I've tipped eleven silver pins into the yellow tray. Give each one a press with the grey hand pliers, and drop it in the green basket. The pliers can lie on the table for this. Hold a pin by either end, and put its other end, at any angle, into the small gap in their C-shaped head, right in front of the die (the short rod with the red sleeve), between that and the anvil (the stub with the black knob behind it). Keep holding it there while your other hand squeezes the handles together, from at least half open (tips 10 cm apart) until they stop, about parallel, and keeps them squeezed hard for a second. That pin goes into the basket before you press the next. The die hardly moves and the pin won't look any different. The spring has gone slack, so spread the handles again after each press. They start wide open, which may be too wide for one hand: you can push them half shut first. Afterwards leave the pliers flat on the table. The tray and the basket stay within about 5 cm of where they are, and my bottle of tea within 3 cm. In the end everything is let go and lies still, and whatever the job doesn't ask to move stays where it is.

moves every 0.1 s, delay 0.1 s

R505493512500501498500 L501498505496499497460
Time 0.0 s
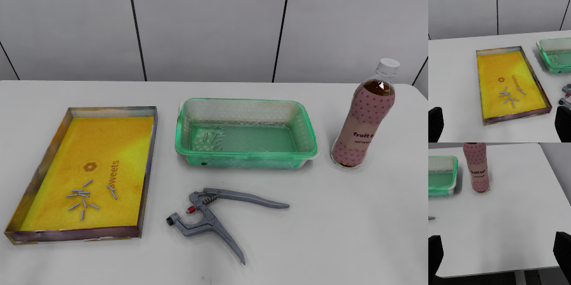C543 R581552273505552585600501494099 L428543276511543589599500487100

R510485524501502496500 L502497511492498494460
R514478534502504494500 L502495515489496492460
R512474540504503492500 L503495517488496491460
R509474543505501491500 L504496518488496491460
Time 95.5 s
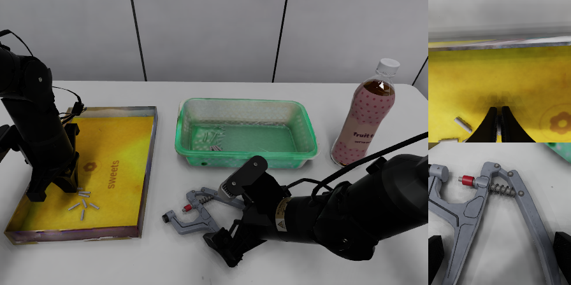C543 R507610318447572545566501575098 L435606332500600499503501600003

L513467499500526500499
L510476499500518501499
L506484499500510501499
L503491499500504500499
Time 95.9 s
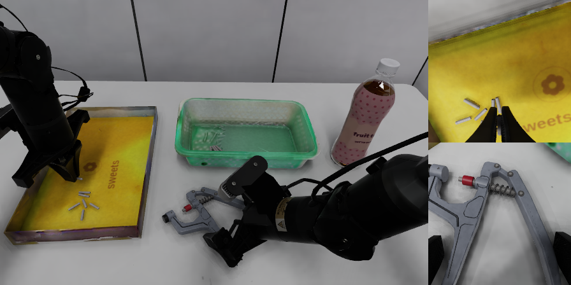C543 R507610318447572545566501575098 L438600332500600499523501597003

L501493500
L501493501
L501493501
L501494501
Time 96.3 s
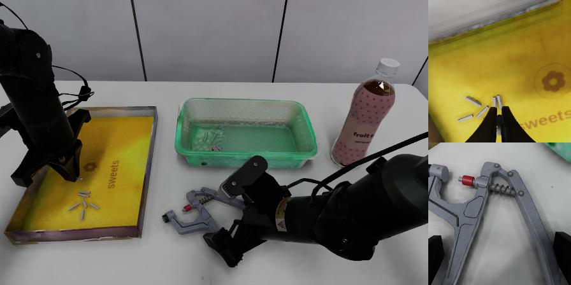C543 R507610318447572545566501575098 L438599332500600499524501597003

L501496501
L501498500
hold
hold
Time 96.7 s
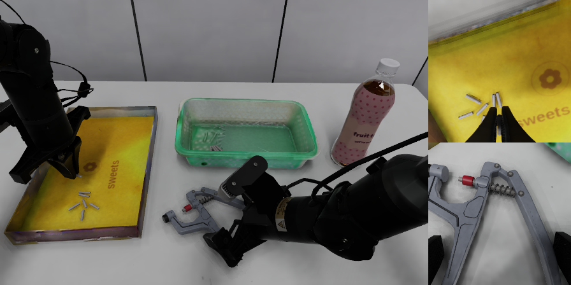C543 R507610318447572545566501575098 L439598332500600499525501597003

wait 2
L510500500500507500498
L520500499500515500498
L531500499500521500498
L536501498500522501498
L540503498499521501498
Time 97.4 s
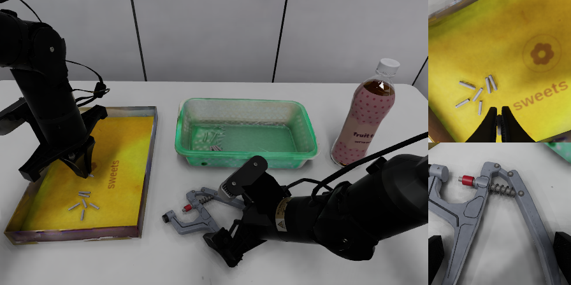C543 R507610318447572545566501575098 L448597332501600500543499590003

L541504498499520501498
L532505498499516501498
L531504498499515501498
L534505498499515502498
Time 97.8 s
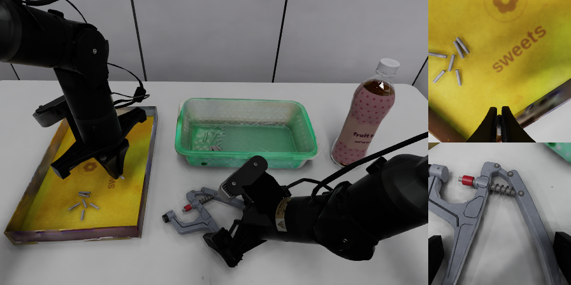C543 R507610318447572545566501575098 L461597331501600500560499580003

L532505498499514502498
L534505498499515502498
L536506498499517501498
L530506498499515501498
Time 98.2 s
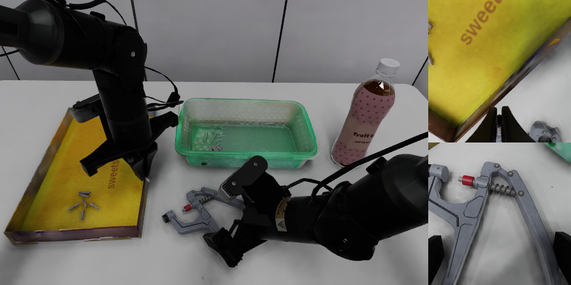C543 R507610318447572545566501575098 L473597331501600500573500568003

L525513496499516501498
L520519494499515502498
L516520494499514502498
L511520496500512501498
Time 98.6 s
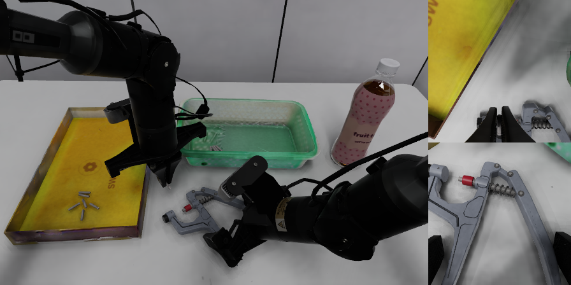C543 R507610318447572545566501575098 L481601328499600498584502554003

L506519498501511500498
L504518499501510500498
L502518498500508500498
L501515498500506501498
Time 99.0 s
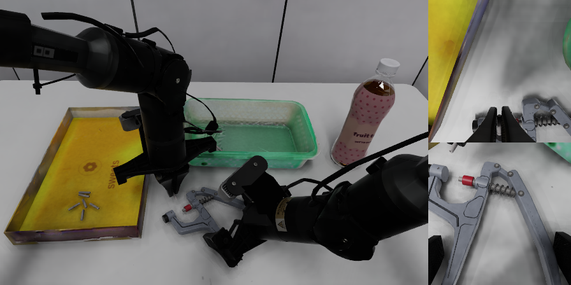C543 R507610318447572545566501575098 L483604327499600498589502545003

L501514498501503501498
L501514497
L502514497
L502515497
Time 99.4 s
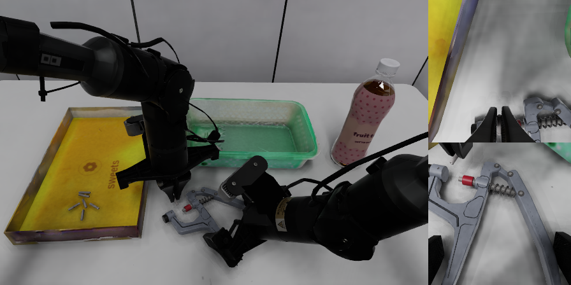C543 R507610318447572545566501575098 L483606326499600498591502542003

L501512498
L499510499
L499508500
L499507501
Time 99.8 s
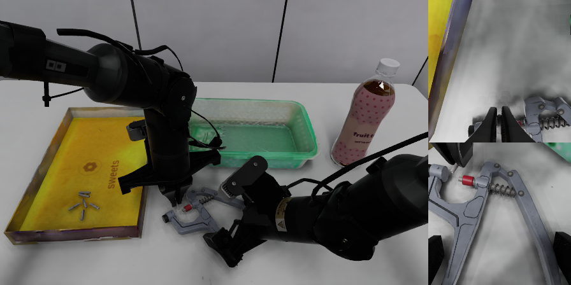C543 R507610318447572545566501575098 L484608325499600498591502541003

L499507501
L499507501
L499506500
L499504500
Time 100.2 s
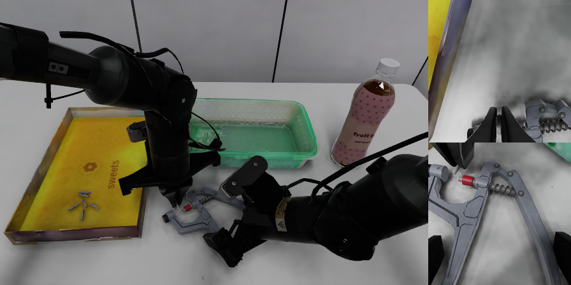C543 R507610318447572545566501575098 L484609325499600499591502542003

hold
hold
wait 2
R500500499500502500500
R500500499500503500500
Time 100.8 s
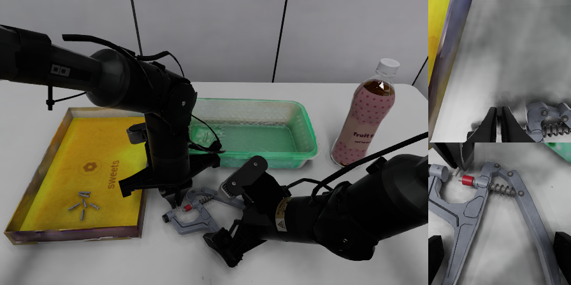C543 R507610318448572546567501575098 L484609325498600499591502542003

R499500497500505500490
R496500495501505500490
R495499494501506500485
R495499494501507500490
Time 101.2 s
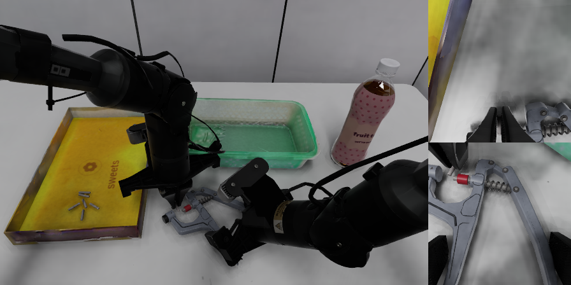C543 R507611317451572549571501570085 L484609325498600499591502542003

R495498494501507501486
R495498495501507501490
R495497495501507501486
R495497496502507501490
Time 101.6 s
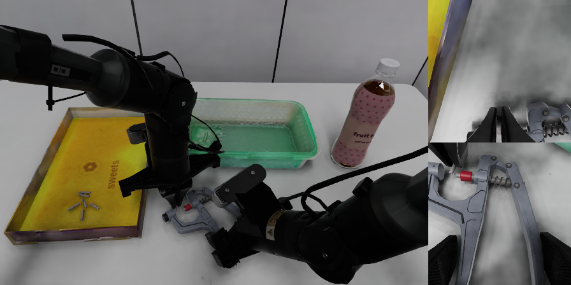C543 R506611315456573552577501564067 L484609325498600499591502542003

R496497498502504501488
R497497500502502501492
R497497501502500501495
R498497502
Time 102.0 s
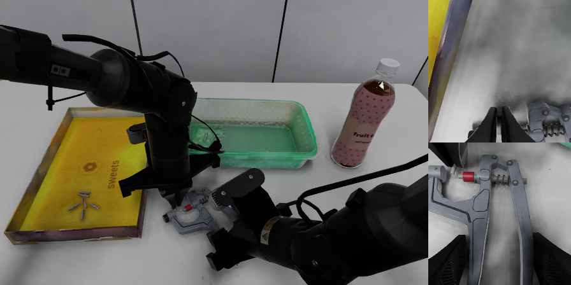C543 R506611314458573554579501561055 L484609325498600499591502542003

R498497502
R497497502
R498497501502500501460
R498498501501500500460
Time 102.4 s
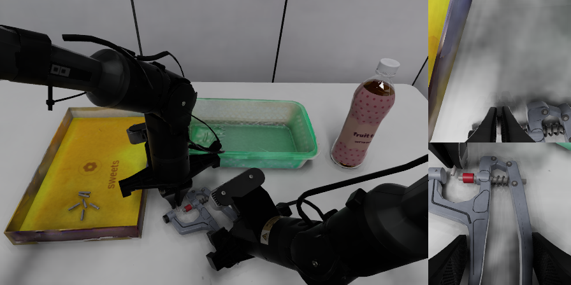C543 R506611314458572555580501561054 L484609325498600499591502542003

R498498501501500500460
R498498501501500500460
R498498501500500500460
R498499501
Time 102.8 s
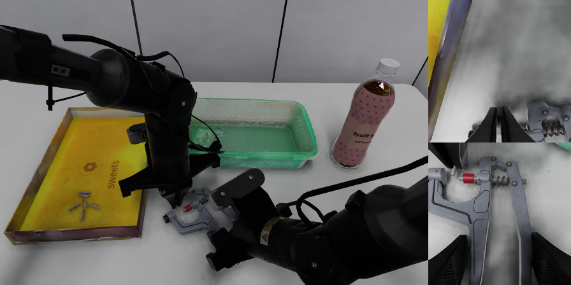C543 R506611314458572555580500560054 L484609325498600499591502542003

R498499501
R498499501
R498499501
hold
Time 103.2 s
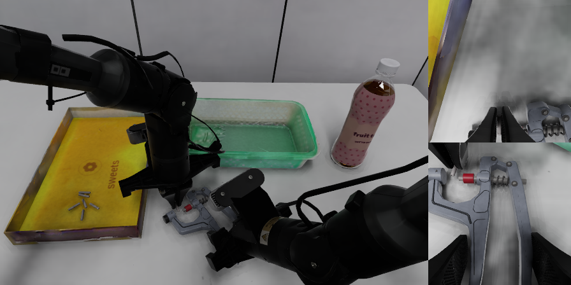C543 R506611314458572555580500561054 L484609325498600499591502542003

hold
hold
hold
hold
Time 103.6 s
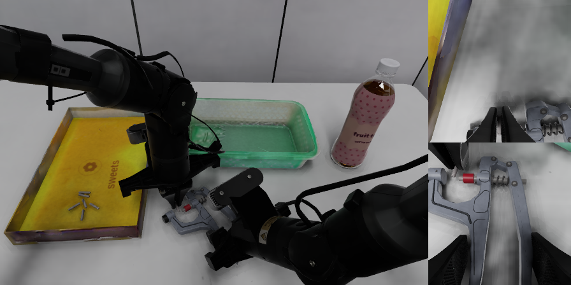C543 R505611314458572555580500561054 L484609325498600499591502542003

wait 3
R500499500501500501515
R500499500500500501515
R501499500500500500513
hold
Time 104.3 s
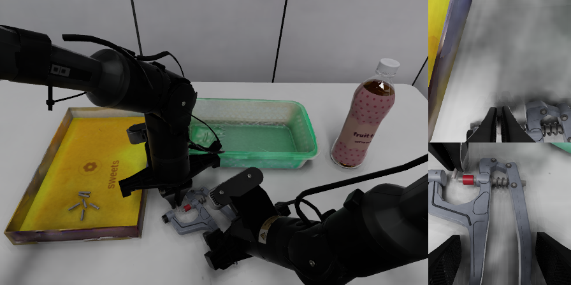C543 R505610315458572555580500560067 L484609325498600499591502542003

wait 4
R501501499
R501502499
R501502499
R501502498
R501502498
R501502499
R501502499
hold
hold
hold
R501494499 L501492502500501500498
R501488499 L502484504
R501484499 L504473507504509499498
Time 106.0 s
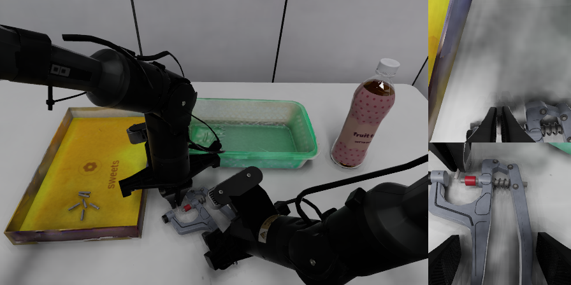C543 R505609314457572555579500562067 L484609326499600499591502542003

R502483499 L504465508506516498498
R504488498500505501500 L505457511509522498498
R505493497500508501500 L507453514510524498498
R504498497500507501460 L512460523510525499498
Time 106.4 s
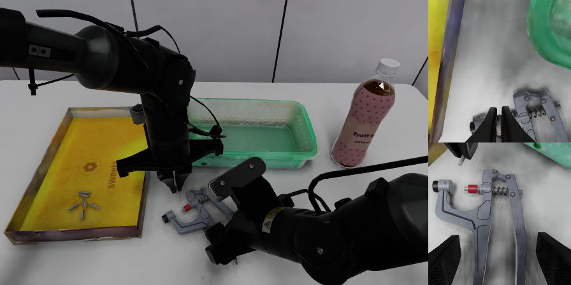C543 R506605314459572556580500559067 L485598329501600506597497524003

R504499498500506501460 L516467531509524499498
R502498501501504501460 L512479523506517499498
R502497501502504501472 L512490525506517500498
R502498501502504501485 L512497530506518500498
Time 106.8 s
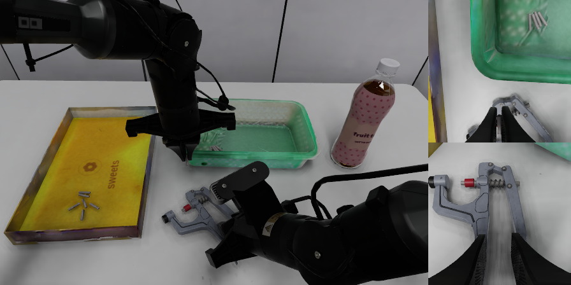C543 R507606312462573556583500556009 L490591338506599515600494502003

R501498502502504501500 L510498526505514500498
R502498502502504501500 L511498529506515500498
R502499501502504501500 L513497533507517500498
R502499501501504501500 L511497527506515500498
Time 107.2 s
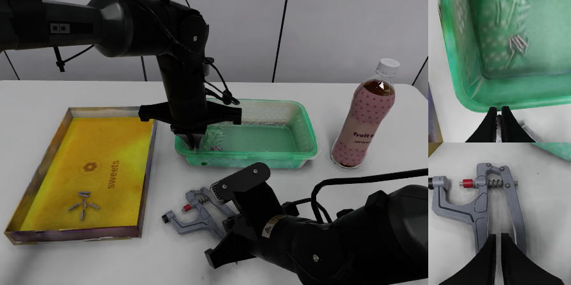C543 R507605312463572558584500554003 L494591348509598520599494484003

R502506501501503501500 L512499529506516499498
R502512502 L514501533507518499498
R501511502 L512500526506514499498
R500511501 L510510521505513498498
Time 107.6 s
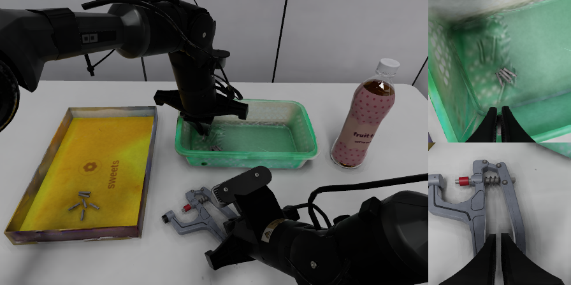C543 R507608312464573559585501552003 L498593357512596524594497465003

R500511502 L510518519505512497498
R500508501 L511523518504509497498
R500503501 L510524516503505498498
R504500503501497500500 L507513510502502498514
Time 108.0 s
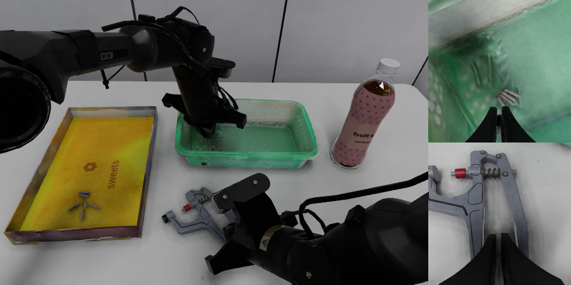C543 R507610312464572559585500552003 L499602361515596525590498456003

R506499504501494500500 L505502507502501497509
R509499506501491500500 L503486505502500497505
R509498507501491501500 L502476503502500497500
R509498507500490501525 L499468501502505499500
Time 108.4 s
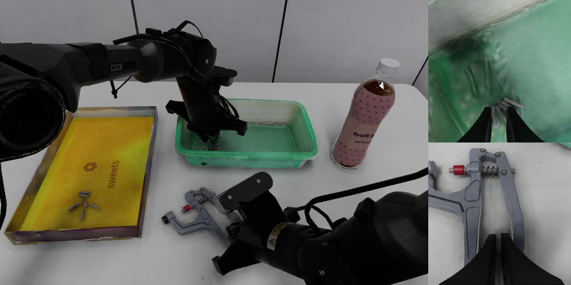C543 R509611314459572556580499560003 L500604362515596525589498455012

R509499506500491501525 L496461498501510500500
R507499504500494501527 L489463491500517502500
R504499501500497501515 L482468485500521503500
R502498501500500502522 L475478479499524504500
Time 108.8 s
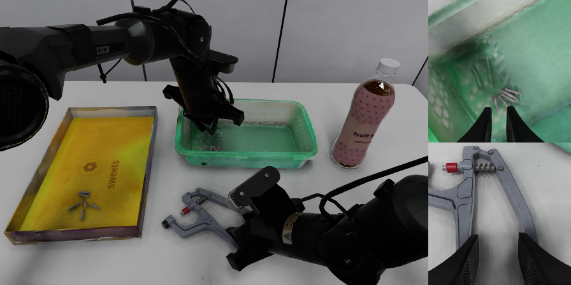C543 R511611315454572551574499567040 L497594360516596523581500442012

R501498501500501502516 L472487475499525504500
R500497502500501502508 L471492474499525504500
R500497502 L472492476500525503500
R500497502501501501493 L473491478501525503500
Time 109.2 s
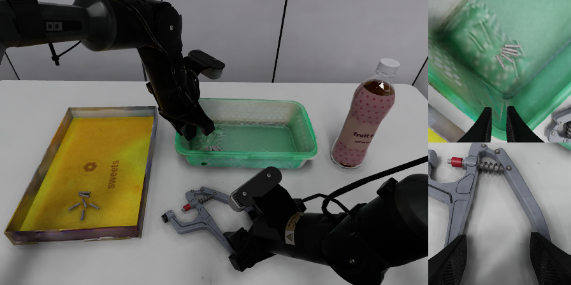C543 R512611315454573551574500567055 L486593351515598514562502422012

R500498502501501501493 L473491478501525503500
R500494502 L473491478501525503500
R500490501 L473492478501525503500
R500487501 L473492478501525503500
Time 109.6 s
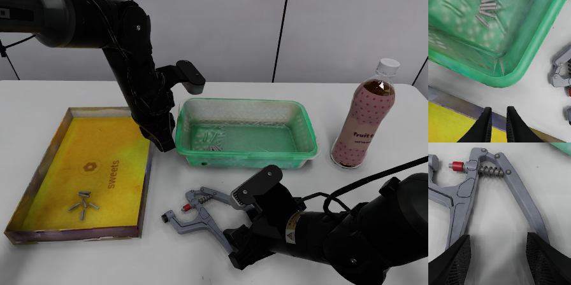C543 R511609315452571552574500567049 L476592343513599509537503407012

R502489499 L472493478501525503500
R502494498 L472493478500525503500
R501498499 L472494478500525503500
L472494477500525503500
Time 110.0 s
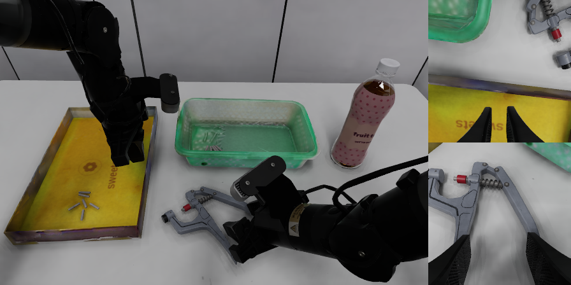C543 R511605315452571552574501567049 L466591335510599504510504401012

R501502500 L471494475500525504500
L471495475500525504500
L471496477500525505500
L480497485500518503500
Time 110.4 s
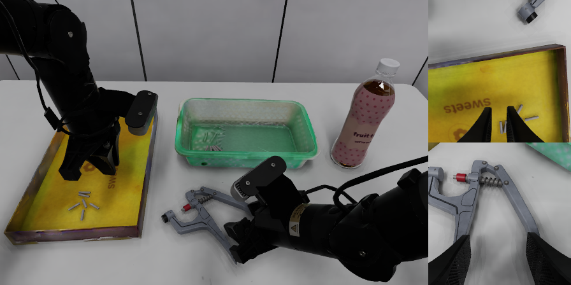C543 R512606315453571552574501567049 L456591327506600501482502402012

L484502488500517503500
L487506490500517503500
L488507491500516503500
L492508496501515503500
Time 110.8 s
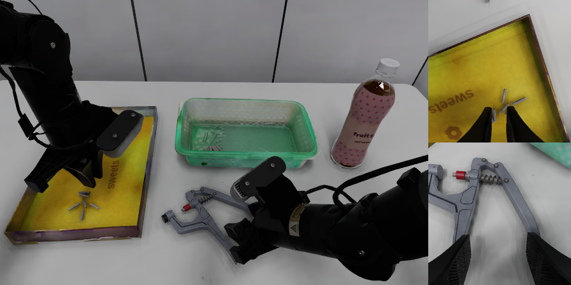C543 R512606315453572552574500567049 L451593323502600498464499407012

L495508499501513502500
L497508500501512502500
L498508499500511502500
L499509499500507501500
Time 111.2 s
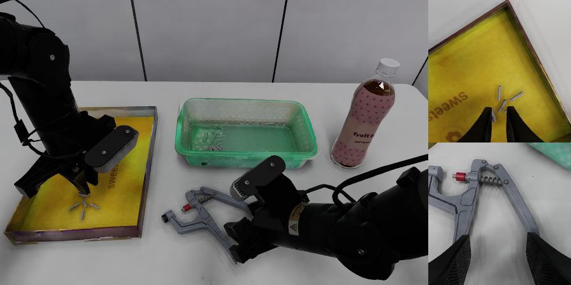C543 R512606315453572552574500567049 L449596322500600499452499412012

L500510499500504501500
L501510500
L501509500
L501505499
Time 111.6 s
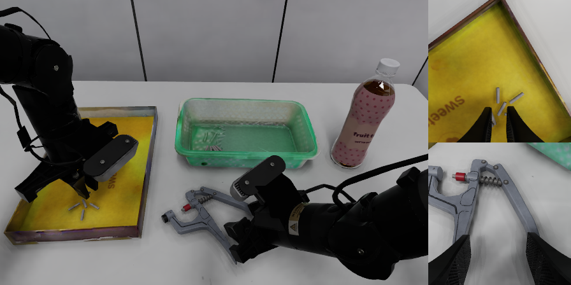C543 R512606315453572552574500567049 L449599322499600499450499413012

L502503499
L502501499
hold
hold
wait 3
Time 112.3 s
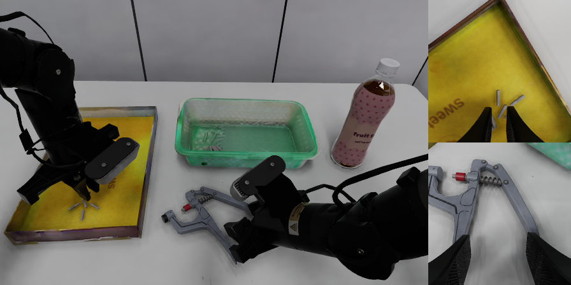C543 R512606315453572552574500567049 L449599322499600499450498414012

hold
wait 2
R497500502500498500540 L501509500
R493500504500496500540 L503518500
R491501505499495500536 L503522499
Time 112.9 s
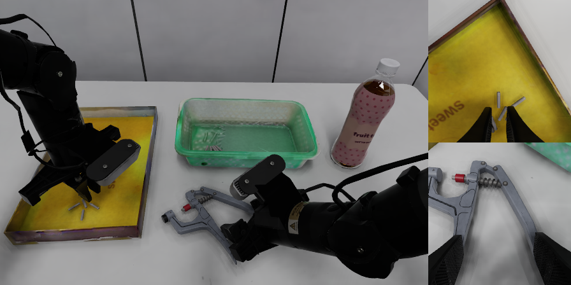C543 R511605316452571552574500567082 L450602322499600499449498414012

R491503504499494499517 L502522500
R494504501499495499506 L501513500
R494504501499495499500 L501509501
R493503502499494499500 L501507501
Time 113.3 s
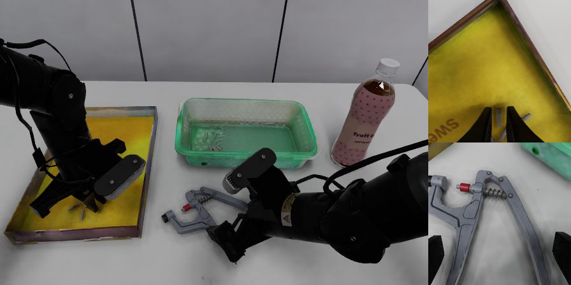C543 R508605318450571549570500571098 L450607322499600499448498414012

R495506502499495499500 L500507500
R497509500499497499500 L500507500
R499512498 L500506500
R499511498 L500505500
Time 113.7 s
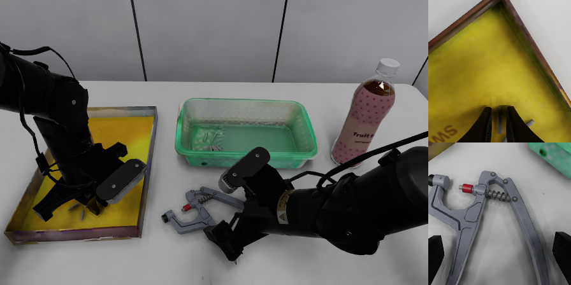C543 R507607318449573546568500574098 L451610322499600499448498415012

R498509500 L499503500
R498508500
R498506500
R499503500
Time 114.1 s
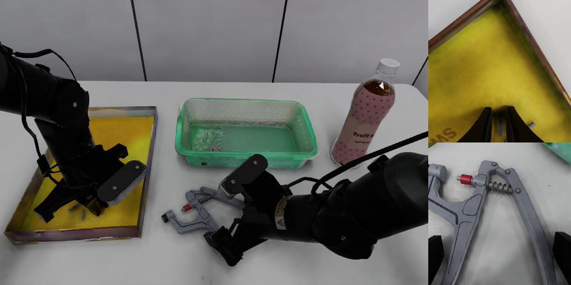C543 R507610318449573546567500574098 L451610322499600499448498415012

hold
hold
hold
L498497500
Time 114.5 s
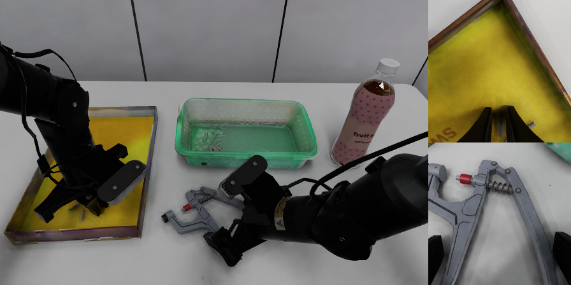C543 R507610318449573546567501574098 L451610322499600499449499414012

L497493501
L496494502
R501501499 L495496502
R501501498 L496496503
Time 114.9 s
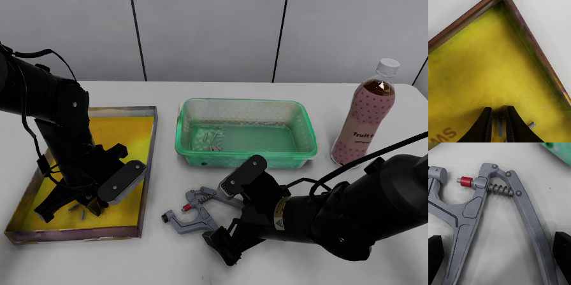C543 R507610318448572546567501574098 L451610322499600499449499414012

R501501498 L496496503
L497496503
L498497502
L498499502
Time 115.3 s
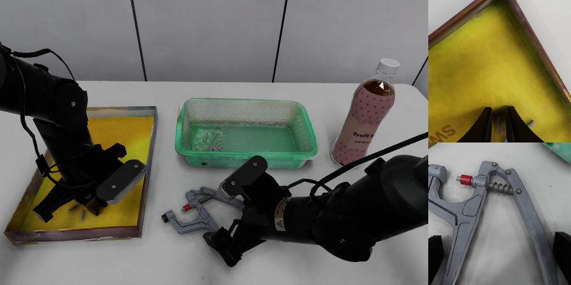C543 R507610318448572546567501574098 L450610322499600499449499414012

L498502502
L499502502
hold
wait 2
L499501500500499499489
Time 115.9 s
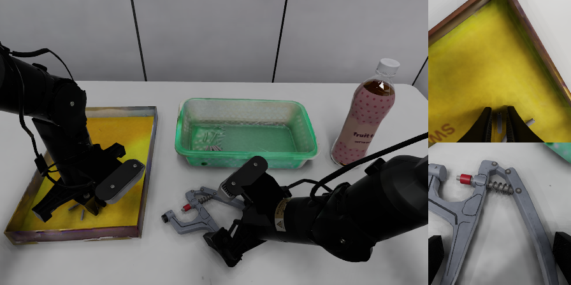C543 R507610318448572546567501574098 L450610322499600499449499414012

L499501500500499499489
hold
L500501498
hold
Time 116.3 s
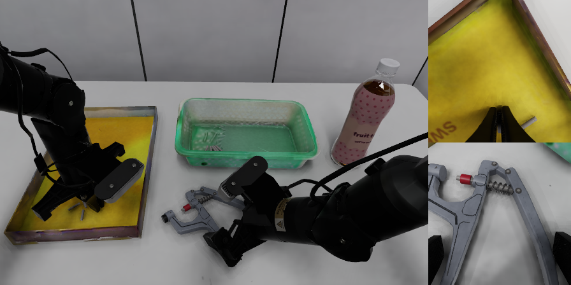C543 R507610318448572546567501574098 L449610323500600500449499414003

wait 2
L500494498
L500488498
L504480500500492500498
L508472500500484500498
L512467503501478500498
L515465504501476500498
